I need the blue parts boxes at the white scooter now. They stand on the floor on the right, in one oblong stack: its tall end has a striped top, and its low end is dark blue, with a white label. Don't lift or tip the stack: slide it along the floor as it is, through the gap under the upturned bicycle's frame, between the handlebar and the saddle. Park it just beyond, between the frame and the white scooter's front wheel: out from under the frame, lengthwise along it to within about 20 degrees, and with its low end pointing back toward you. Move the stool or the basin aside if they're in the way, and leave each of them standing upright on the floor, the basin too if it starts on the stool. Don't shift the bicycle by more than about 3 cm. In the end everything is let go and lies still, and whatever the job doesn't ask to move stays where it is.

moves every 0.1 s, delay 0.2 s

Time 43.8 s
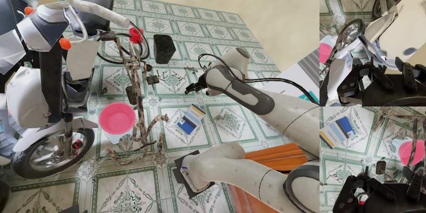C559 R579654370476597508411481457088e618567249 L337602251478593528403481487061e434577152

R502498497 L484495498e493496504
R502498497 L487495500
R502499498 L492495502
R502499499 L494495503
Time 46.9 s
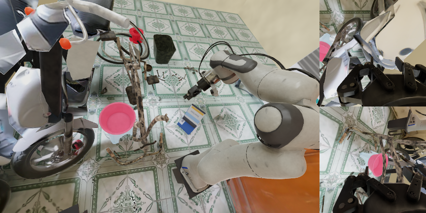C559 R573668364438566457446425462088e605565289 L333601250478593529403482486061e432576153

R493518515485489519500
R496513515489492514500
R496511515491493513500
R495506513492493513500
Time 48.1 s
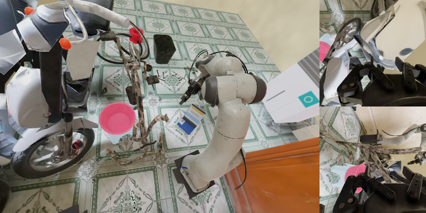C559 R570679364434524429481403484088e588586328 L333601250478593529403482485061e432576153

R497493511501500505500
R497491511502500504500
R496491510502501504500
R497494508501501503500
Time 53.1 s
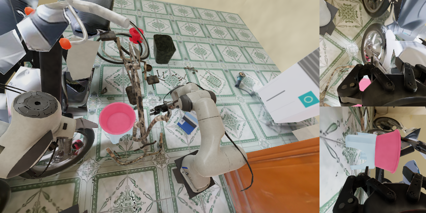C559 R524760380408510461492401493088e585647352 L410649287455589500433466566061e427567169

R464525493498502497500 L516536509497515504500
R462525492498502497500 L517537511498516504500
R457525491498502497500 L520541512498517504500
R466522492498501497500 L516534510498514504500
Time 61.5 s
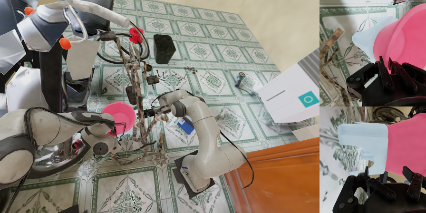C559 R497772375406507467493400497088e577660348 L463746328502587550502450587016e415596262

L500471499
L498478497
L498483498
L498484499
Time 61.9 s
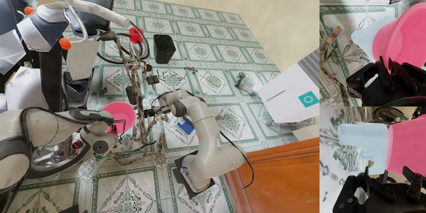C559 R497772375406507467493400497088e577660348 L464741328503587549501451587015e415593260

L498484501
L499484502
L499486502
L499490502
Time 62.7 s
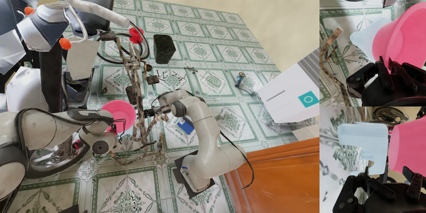C559 R497772375406507467493400497088e577660348 L464736328501586551503449586015e417589257

L501504501
L502504501
L502504501
L502504502
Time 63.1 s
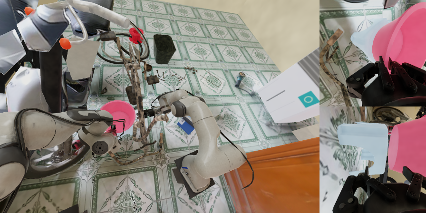C559 R497772375406507467493400497088e577660348 L464737327501586550503450586015e417589256

L509503489500499499490
L516502477500497499490
L523500464500496499490
L525498457501494500490
L525494454502493500490
L515491466503494501490
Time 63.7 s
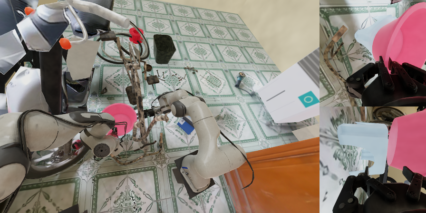C559 R497772375406507467493400497088e577660348 L468739321502588548502452588015e418589256

L510488467504493501490
L506487466505492501490
L507487461505491501490
L505487468505493501490
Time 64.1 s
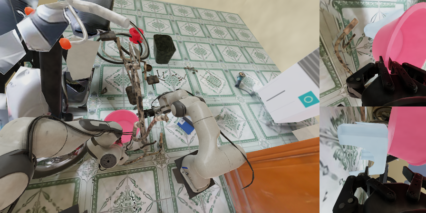C559 R497772375406507467493400497088e577660348 L475740309500589547499453589015e423587255

L505488465505492501490
L503488464505491501490
L503490459505490501490
L501489468505492501490
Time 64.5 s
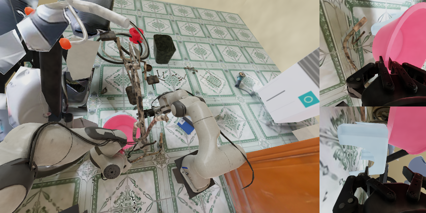C559 R497772375406507467493400497088e577660348 L478740298497589546494454588015e426585252

L501490466505491501490
L500490464506490501490
L500491459506489501490
L499491468506492501490
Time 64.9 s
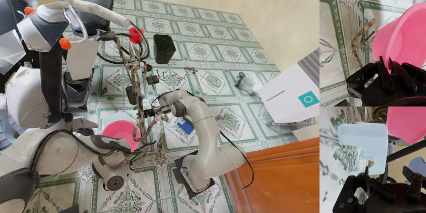C559 R497772375406507467493400497088e577660348 L480741286493589545487454588015e430583249

L501491466506492501490
L502491466506491500490
L503492461506489500490
L502492470506491500490
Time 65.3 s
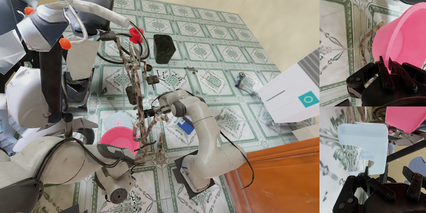C559 R497772375406507467493400497088e577660348 L482742274489589544481454587015e434582248

L505494469506491501490
L509496468506490501490
L512499463506488500490
L511500470505491500490
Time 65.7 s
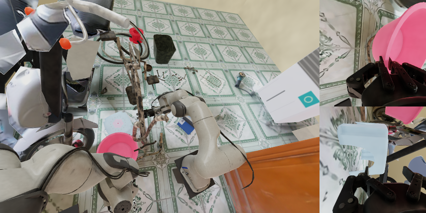C559 R497772375406507467493400497088e577660348 L483742264485589544475454585015e438582246

L515504469504491500490
L519506469504489500490
L524509467504487500490e531520505
L522507474504490500490
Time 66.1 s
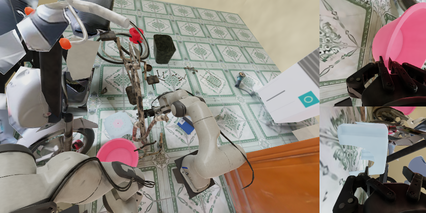C559 R497772375406507467493400497088e577660348 L487742254481588544468453582015e444584245

L526509474504490500490
L529511476504489500490
L533513474504486501490
L527511480503489501490
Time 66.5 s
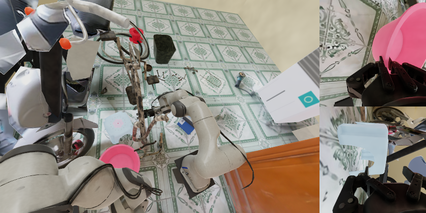C559 R497772375406507467493400497088e577660348 L493745245478588542461452579015e451588246

L529512479503489501490
L531513478503488501490
L535514477503486501490
L528511482503489501490
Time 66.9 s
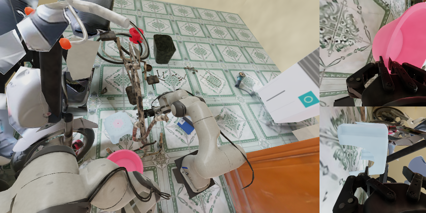C559 R497772375406507467493400497088e577660348 L502748238474588540453452574015e459595247

L530514480503489501490
L530516480504488502490
L532519478504487502490e534535492
L533526479504487502490
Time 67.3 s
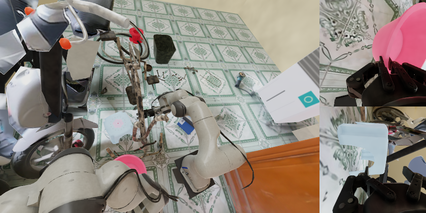C559 R497772375406507467493400497088e577660348 L511752232470588537446453570015e466602247

L531533480504488502490
L524533484504489502490
L517539489504491503490
L512543492503491503490
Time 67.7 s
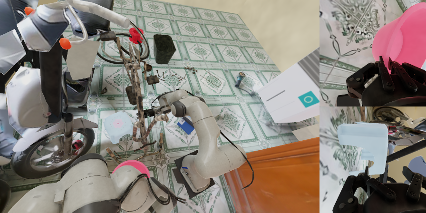C559 R497772375406507467493400497088e577660348 L521759226468588534439453564015e475611245

L507536497503493503490
L503536499504494503490
L501533501504496502490
L500530502504497502490
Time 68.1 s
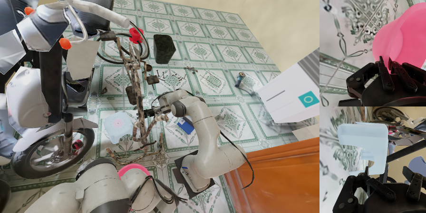C559 R497772375406507467493400497088e577660348 L526770222465588531436453561015e481622244

L501522502505498501490e511520491
L501520503505499500490e510516491
L502517503505499500490
L502515502504499500490
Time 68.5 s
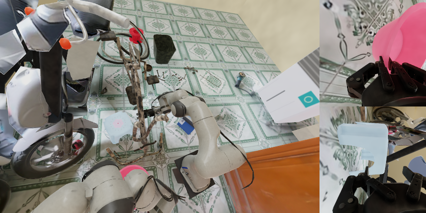C559 R497772375406507467493400497088e577660348 L525778222462587530436452559015e484630242

L501514502504499500490
L500514502504499499490
L499515502503499500490
L499517502
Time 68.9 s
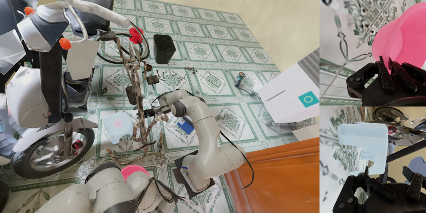C559 R497772375406507467493400497088e577660348 L526781222462587531436451559016e485632241

L498519502
L498517502
L497515502
L497513502
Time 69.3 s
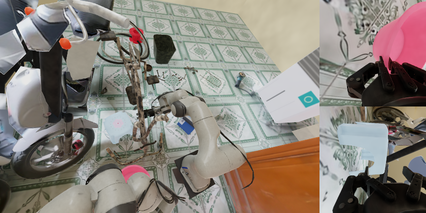C559 R497772375406507467493400497088e577660348 L527782222462587532436450558016e486633240

L496512502
L496512502
L496511502
L497509501
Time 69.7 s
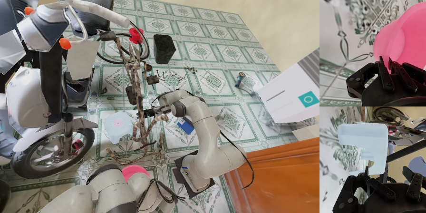C559 R497772375406507467493400497088e577660348 L527783222462587532435450558016e486634240

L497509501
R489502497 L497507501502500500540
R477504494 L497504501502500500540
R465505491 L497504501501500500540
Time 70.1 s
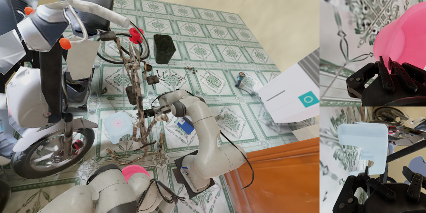C559 R497772375406507467493400497088e576660348 L527783222462587532435450558016e486634240

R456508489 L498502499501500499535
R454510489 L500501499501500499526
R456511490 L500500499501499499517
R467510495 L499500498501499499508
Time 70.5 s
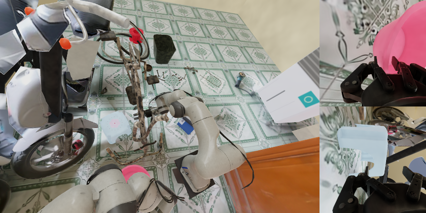C559 R487772371406507466494400497088e573660347 L526784223462586533436450558053e486635240

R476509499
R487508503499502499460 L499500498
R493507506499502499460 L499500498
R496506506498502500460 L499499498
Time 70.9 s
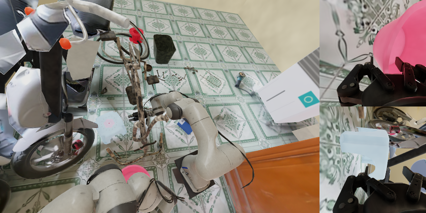C559 R479773368407508465494400496085e569661345 L526785223462586533435450557061e486635240

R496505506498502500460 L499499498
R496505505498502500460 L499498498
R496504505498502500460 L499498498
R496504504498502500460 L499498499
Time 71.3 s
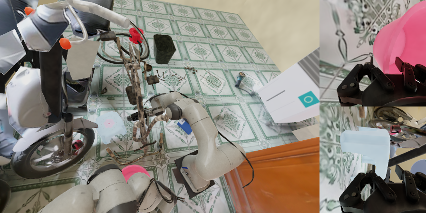C559 R479774369406508466493400495052e569662345 L526785223463586534435450557061e486635240

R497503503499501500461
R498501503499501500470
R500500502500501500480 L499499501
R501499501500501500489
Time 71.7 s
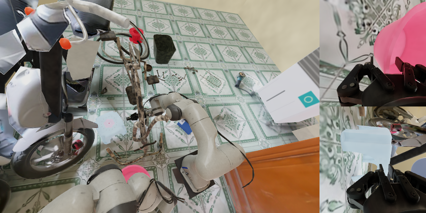C559 R478775369406508466493400497016e569664344 L526785222463587533435450557061e486635240

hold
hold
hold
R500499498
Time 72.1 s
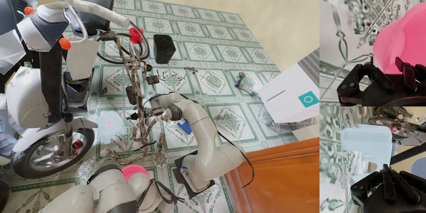C559 R478775370406507467493400497000e569664344 L526785222462586534435450557061e486635240

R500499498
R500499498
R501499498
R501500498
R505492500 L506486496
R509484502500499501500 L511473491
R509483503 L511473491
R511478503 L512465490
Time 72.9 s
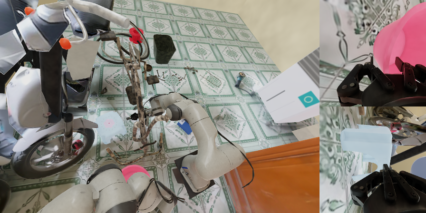C559 R478775370406507468493400498000e569664344 L526784222463587533435450557061e486635240

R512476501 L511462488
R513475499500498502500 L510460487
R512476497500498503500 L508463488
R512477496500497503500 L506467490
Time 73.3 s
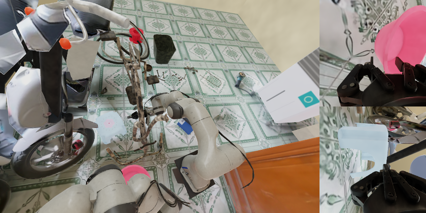C559 R479772372405507469493400498000e571661346 L531775219464587534435450557061e486631240

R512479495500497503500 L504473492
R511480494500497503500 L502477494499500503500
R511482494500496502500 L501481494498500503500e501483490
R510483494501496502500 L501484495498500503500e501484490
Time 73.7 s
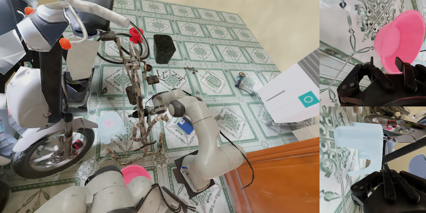C559 R481768373405506470494400499000e572657347 L535767216464587535434450556061e486626238

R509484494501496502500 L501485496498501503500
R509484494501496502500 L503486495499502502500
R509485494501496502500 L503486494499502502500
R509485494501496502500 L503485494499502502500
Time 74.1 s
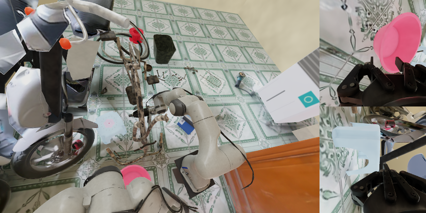C559 R482766373405506470494400499000e572655347 L535763215464587534433450556061e485623238

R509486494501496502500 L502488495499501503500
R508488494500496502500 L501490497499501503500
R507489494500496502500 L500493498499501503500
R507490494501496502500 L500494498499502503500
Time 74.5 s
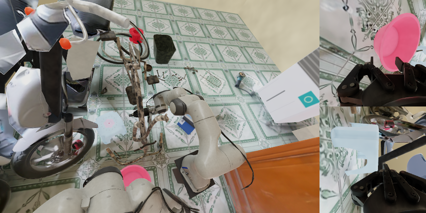C559 R483765374405506470494400499000e573654348 L536761214464587534433451556061e485622237

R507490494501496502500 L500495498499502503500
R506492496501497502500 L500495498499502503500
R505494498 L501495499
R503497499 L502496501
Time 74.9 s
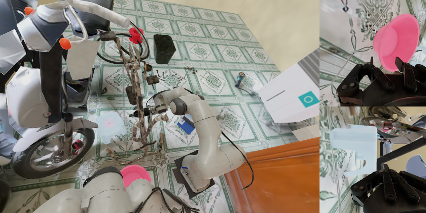C559 R484763372405504468496400499000e573653348 L536760213463587533434450557061e485621236

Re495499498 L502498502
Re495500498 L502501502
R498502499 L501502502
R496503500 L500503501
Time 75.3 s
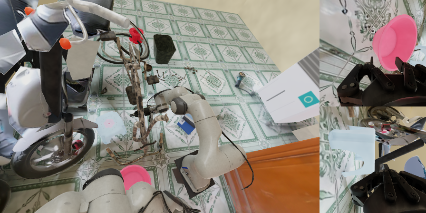C559 R486762372406503467497400498000e573652348 L536759213462586534436449557061e486619235

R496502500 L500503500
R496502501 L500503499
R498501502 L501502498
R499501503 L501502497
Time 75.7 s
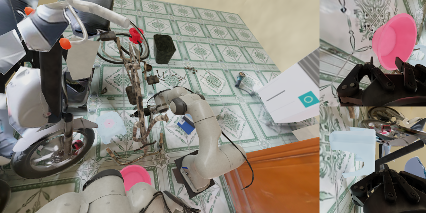C559 R485762371406504466497400498000e573652348 L536759214462586535436449557061e486619234

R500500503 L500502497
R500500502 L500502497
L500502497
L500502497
